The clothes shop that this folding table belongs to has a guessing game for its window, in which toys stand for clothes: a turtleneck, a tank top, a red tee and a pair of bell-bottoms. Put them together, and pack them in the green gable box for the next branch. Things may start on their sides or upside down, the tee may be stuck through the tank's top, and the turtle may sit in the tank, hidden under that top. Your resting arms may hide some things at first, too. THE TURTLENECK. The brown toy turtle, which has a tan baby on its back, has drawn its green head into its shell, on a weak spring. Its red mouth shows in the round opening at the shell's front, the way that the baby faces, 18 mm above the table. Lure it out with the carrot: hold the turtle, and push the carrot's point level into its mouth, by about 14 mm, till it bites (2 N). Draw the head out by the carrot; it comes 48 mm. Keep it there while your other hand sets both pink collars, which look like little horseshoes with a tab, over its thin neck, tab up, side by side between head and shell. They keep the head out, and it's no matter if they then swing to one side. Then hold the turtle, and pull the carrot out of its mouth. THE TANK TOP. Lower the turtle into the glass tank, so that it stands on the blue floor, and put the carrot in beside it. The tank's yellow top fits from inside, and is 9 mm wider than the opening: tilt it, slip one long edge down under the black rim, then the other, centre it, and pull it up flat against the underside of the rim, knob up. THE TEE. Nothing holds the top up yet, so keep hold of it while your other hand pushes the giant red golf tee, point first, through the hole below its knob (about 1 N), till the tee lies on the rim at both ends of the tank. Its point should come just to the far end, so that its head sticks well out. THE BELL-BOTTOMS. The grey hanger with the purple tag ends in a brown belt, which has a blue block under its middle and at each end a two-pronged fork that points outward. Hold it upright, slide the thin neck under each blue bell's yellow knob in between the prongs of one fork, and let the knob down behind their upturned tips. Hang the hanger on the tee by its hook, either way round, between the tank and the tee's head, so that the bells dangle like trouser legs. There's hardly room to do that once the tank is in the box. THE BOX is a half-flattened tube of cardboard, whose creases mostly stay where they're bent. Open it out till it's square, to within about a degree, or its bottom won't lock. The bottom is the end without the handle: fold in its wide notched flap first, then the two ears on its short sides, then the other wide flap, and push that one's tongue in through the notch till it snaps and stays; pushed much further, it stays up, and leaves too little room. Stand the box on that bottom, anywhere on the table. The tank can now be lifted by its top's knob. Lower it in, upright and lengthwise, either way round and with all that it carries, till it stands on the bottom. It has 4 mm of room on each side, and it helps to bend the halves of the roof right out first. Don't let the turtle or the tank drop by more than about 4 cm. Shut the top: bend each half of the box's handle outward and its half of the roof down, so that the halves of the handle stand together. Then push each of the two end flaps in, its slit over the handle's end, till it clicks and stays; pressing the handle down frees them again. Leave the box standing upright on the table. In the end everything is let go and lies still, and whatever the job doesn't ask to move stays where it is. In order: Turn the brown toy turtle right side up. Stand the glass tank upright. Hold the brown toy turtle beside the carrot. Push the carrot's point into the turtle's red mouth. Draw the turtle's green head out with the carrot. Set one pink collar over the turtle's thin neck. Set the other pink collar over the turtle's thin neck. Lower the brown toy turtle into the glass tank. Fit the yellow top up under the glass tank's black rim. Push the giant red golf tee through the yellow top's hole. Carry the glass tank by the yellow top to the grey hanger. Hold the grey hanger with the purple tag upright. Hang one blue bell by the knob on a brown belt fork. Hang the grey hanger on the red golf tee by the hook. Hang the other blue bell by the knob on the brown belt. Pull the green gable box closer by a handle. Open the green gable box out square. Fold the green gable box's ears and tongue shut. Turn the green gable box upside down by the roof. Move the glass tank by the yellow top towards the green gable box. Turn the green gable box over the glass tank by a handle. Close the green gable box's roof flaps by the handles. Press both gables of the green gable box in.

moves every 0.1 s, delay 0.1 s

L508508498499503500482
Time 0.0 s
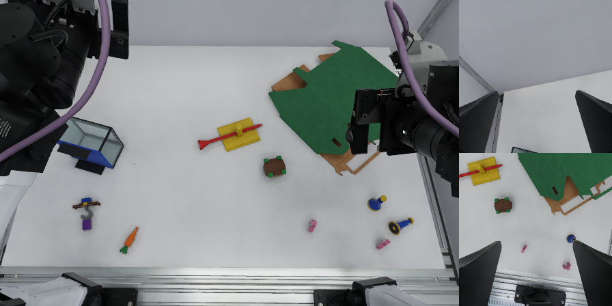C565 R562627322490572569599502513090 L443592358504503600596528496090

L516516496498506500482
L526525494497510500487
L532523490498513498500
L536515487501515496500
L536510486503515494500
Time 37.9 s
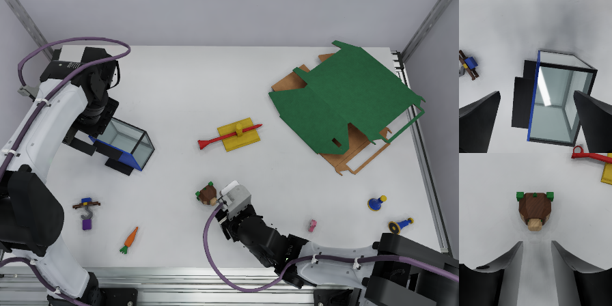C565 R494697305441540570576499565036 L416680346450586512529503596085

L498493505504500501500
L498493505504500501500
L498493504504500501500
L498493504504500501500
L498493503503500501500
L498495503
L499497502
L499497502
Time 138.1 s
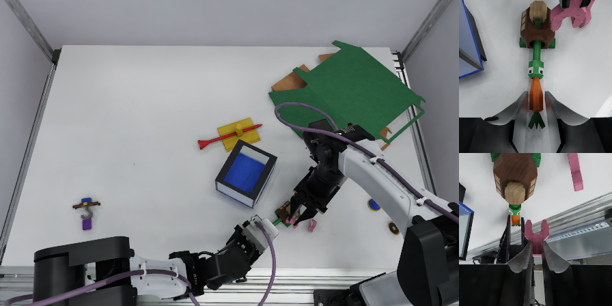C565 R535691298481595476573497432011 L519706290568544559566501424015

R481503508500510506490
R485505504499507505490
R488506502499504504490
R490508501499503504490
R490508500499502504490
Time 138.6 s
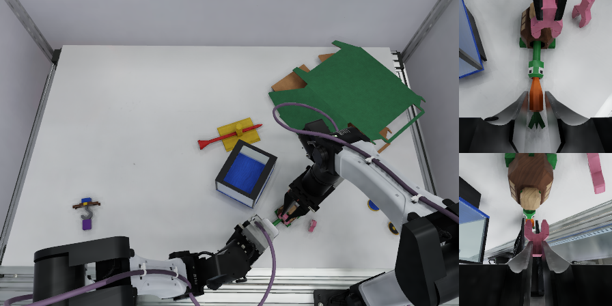C565 R533694299478595478568499427011 L519706290568544559566501424015

R491507501499502504490
R491504501499502504490
R491501501499501504490
R491499500499501504490
R491499500499501504490
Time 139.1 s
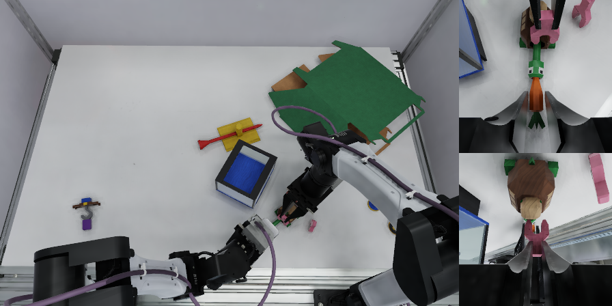C565 R533696299478595478568499426011 L519706290568544559566501424015

R491498500499501504490
R491498500499501504490
R492498500499501504490
R492498500499501504490
R492498500499501504490
R492498500499501504490
R492498500499501504490
R493498500500501503490
R494499500
R496499500
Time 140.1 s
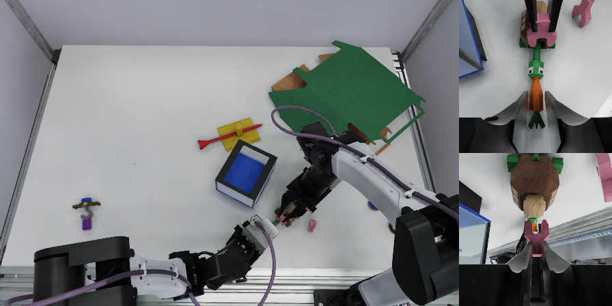C565 R531696300475594477567500426011 L519706290568544559566501424015

R498499500
hold
hold
R499502499500502500490
R498506499
R498505499
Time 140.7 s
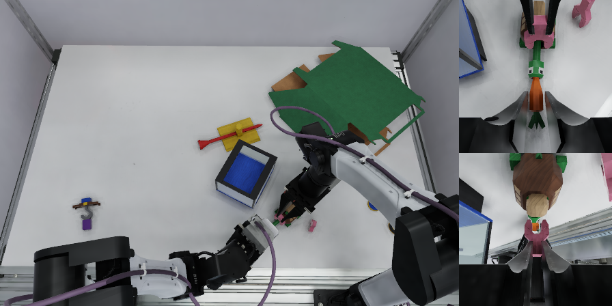C565 R531696299475594477567500425011 L519706290568544559566501424015

R498506500500502501490
R498506502
R498506501
R498507501501502500490
R498508501501503500490
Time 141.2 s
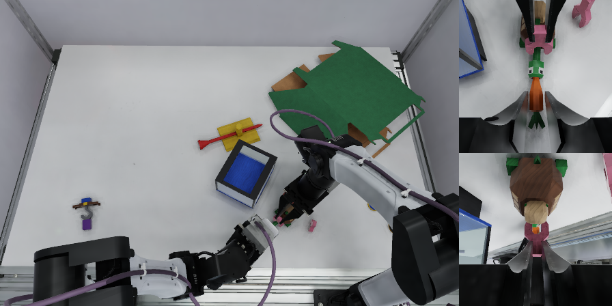C565 R530699299474594478565500424011 L519706290568544559566501424015

R499507501
R499504502
R499501503
R499501502
hold
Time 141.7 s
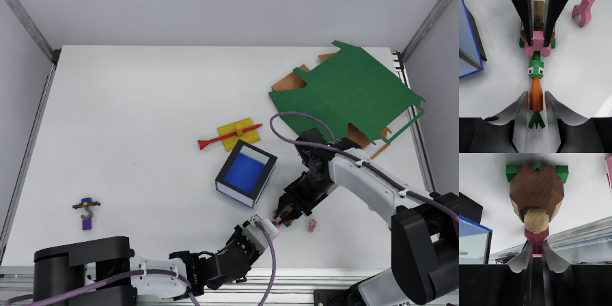C565 R530700299473594479564501423011 L519706290568544559566501424015

hold
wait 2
R500504499
R499506498
R499508498
R497508498
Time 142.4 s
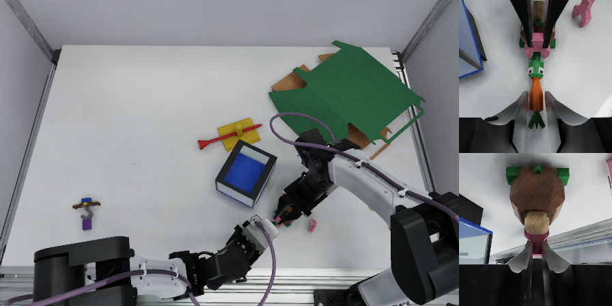C565 R529701299473594479564501423011 L519706290568544559566501424015

R496507498
R496507497
R497504498
R499502499
hold
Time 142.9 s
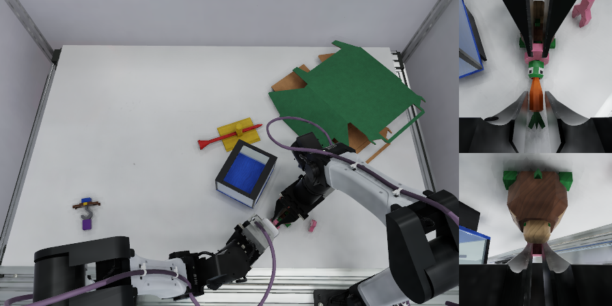C565 R528703298473594479564501423011 L519706290568544559566501424015

hold
R500501499500500500514
R500501499500500500513
R500501499500500500512
hold
hold
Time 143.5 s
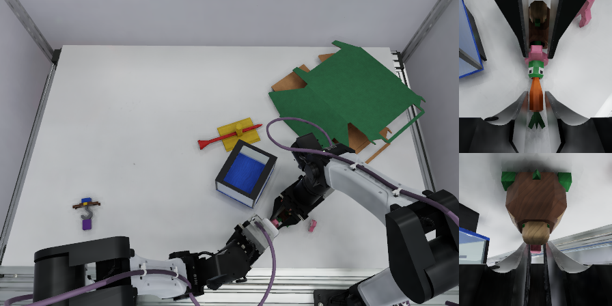C565 R528703298473594479564501423023 L519706290568544559566501424015

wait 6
R500492500
R500484500
R501473500
R501463500500501500500
R506462503502508501514
R511467503502515501514
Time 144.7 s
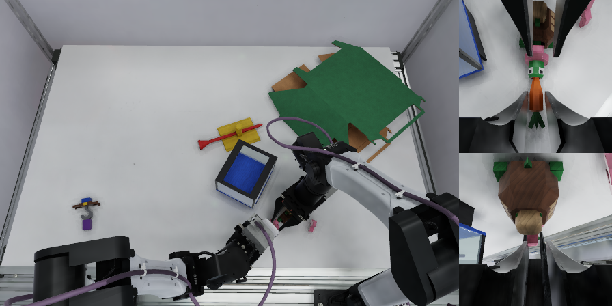C565 R529697298473594479562501422032 L519706290568544559566501424015

R518477500501522500510
R522486497499526500500
R524492493497527499500
R522493495497528500500
R521492498498528500500
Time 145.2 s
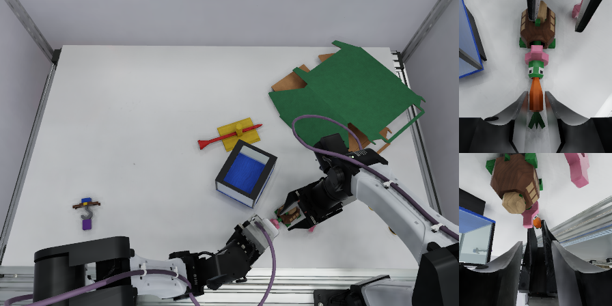C565 R535693297468594488539501408037 L519706290568544559566501424015

R521493498499528501500
R522493499499528500500
R522494499499528500500
R521494500499528500500
R522495498499528500500
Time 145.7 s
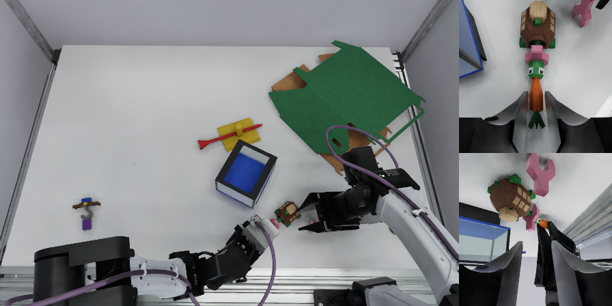C565 R544692297465594500503502400037 L519706290568544559566501424015

R522495497499528500500
R523495496498528500500
R521497496498526500500
R519500495497524500500
R514502496497517500500
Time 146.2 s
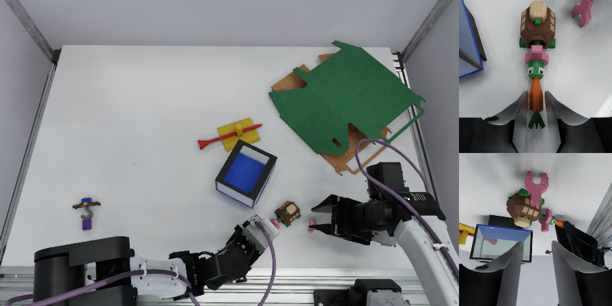C565 R550690296466593511475503403037 L519706290568544559566501424015

R509505497497511499500
R506507498497506499500
R505510498498504499500
R505510500499503499500
R505510502
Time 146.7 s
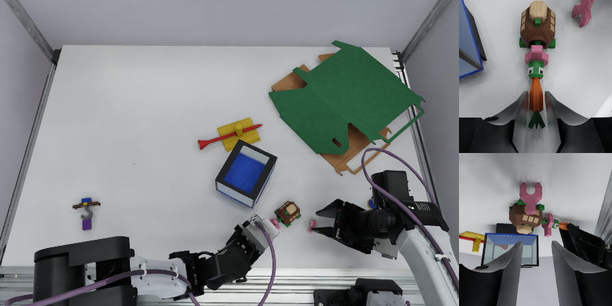C565 R551693294466594510467498406037 L519706290568544559566501424015

R505508504
R505505505
R505503505
R505501505
R505501504
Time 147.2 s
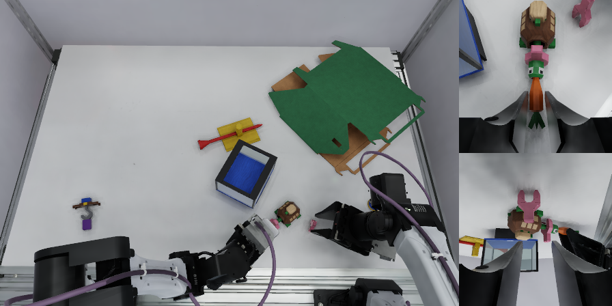C565 R552695295466594510467499406037 L519706290568544559566501424015

R505501503
R505501503
R504501502
R503501501
R503501501
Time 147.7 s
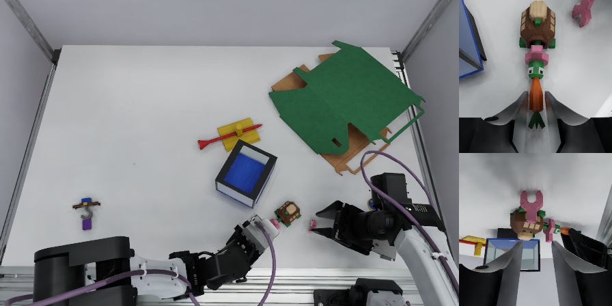C565 R552695295466594511466499406037 L519706290568544559566501424015

R503501501
R503500501
R503500501
R503500502
R503500502
R503500501
R503500501
R503508503501500498500
R504514504501499498500
R504515505
R504514505
R504511507503499498500
R504511506503499498500
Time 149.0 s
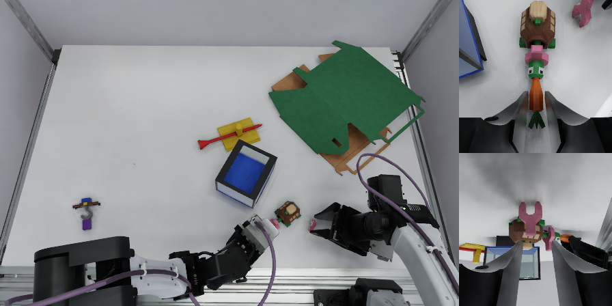C565 R552700295466594510466497406037 L519706290568544559566501424015

R504509505502499498500
R503508505503499498500
R503508504503498498500
R503509503502499498500
R503510503
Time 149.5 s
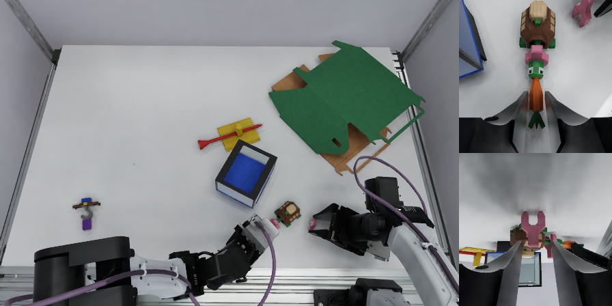C565 R552703295466594510466498406037 L519706290568544559566501424015

R503507503
R503504504502499498500
R503501504502499498500
R503500503
R503501502
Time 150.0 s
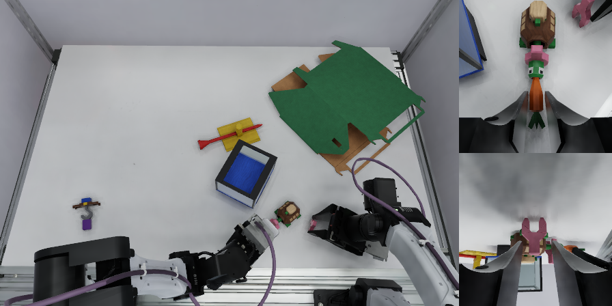C565 R552705296466594510466498406037 L519706290568544559566501424015

R503500501
R503500502
R503500501
R503500501
R503500501
R503500501
R503500501
R503500501
R502500501
R502500501
R502500501
R502500501
R502500502
R502500502
R502500502
R501500501
hold
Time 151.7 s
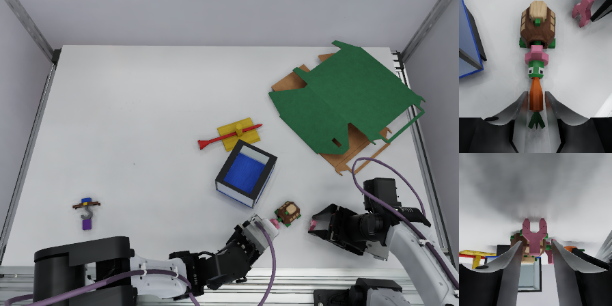C565 R553705296467594511467499406037 L519706290568544559566501424015

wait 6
R500499501501499500462
R500499501501499500462
R500499501500500500476
R500499500500500500489
R500499500500500501489
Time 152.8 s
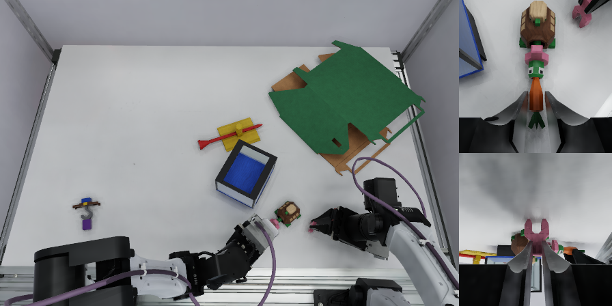C565 R553705296467594511467500406011 L519706290568544559566501424015

R500499501500500501489
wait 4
R500489500
R500478500
R496466501500495500490
R492455503501490499490
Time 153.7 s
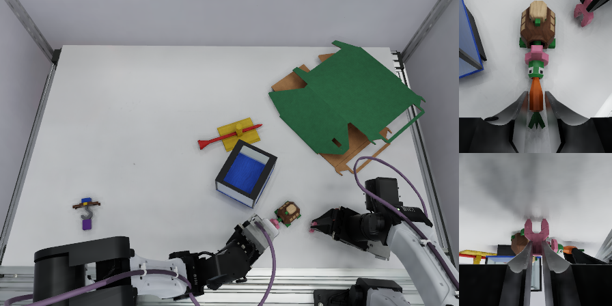C565 R553700297467594512468501405011 L519706290568544559566501424015

R486458502501483499490
R481467497499477499490
R478476493497473499490
R478480493497472499490
R478481496499471499490
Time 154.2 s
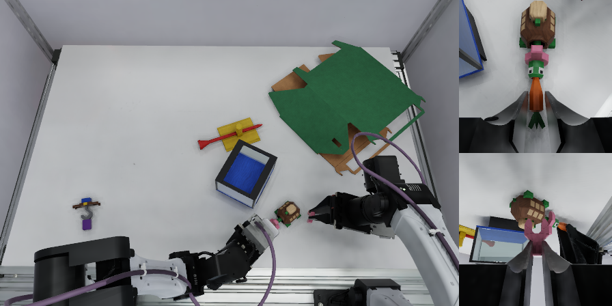C565 R547690299466594503495502400011 L519706290568544559566501424015

R478482497500471499490
R478487497500471499490
R478491497500471499490
R479495498500471500490
R479498499500471500490
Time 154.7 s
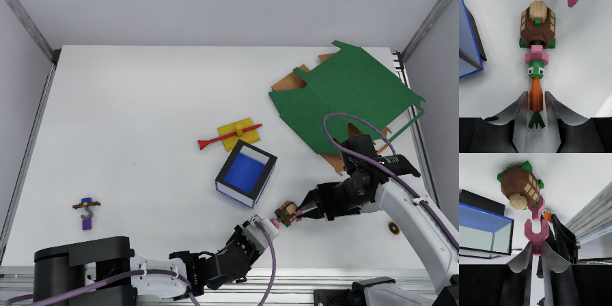C565 R539688299467594493526502403011 L519706290568544559566501424015

R479499500501471501490
R479500500501471501490
R485498499501479501490
R489500499501484500490
R492501498501487500490
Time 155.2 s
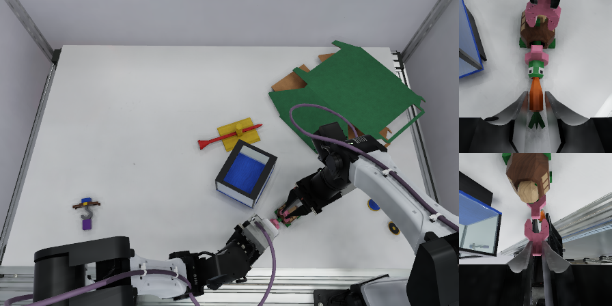C565 R533690300470594483554502416011 L519706290568544559566501424015

R492502499501489500490
R493503501501492501490
R494503503502495501490
R495503504503497501490
R495505503502498500490
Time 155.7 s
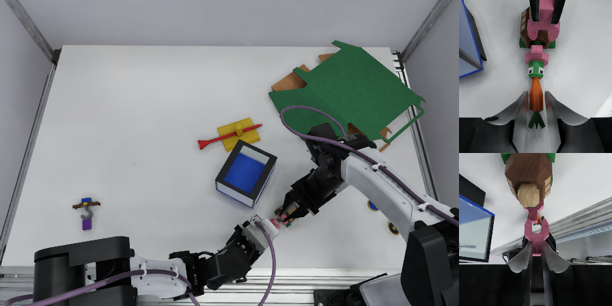C565 R532693300471594481559502420011 L519706290568544559566501424015

R496506501
R497506499
R497504497
R498503496
R498502495
